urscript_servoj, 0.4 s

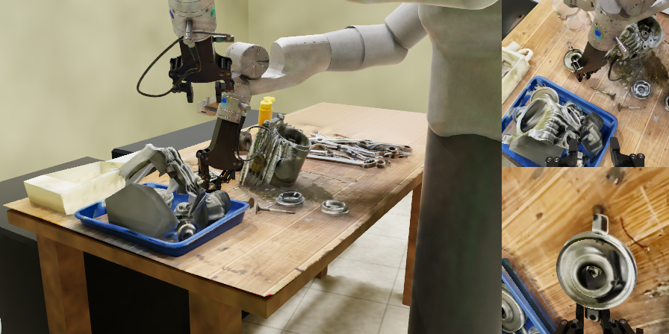R joints 47 -5 -63 -59 130 -1 -70, 457 108 26, 19 24 -95, -59 -75 -30, 18. L joints 33 77 -33 -115 -40 36 -59, 360 272 242, 31 -59 -74, -88 -47 1, 36. Camera -85 950 373, 45 -84 -30, -88 -47 0
servoj([0.8241, -0.0857, -1.0996, -1.0363, 2.2610, -0.0100, -1.2236]) # right
rq_move(190) # right
servoj([0.5682, 1.3415, -0.5793, -2.0032, -0.7049, 0.6333, -1.0379]) # left
rq_move(124) # left

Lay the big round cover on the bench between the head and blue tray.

servoj([0.8383, -0.0791, -1.1282, -1.0344, 2.2900, -0.0220, -1.2111]) # right
rq_move(150) # right
rq_move(125) # left
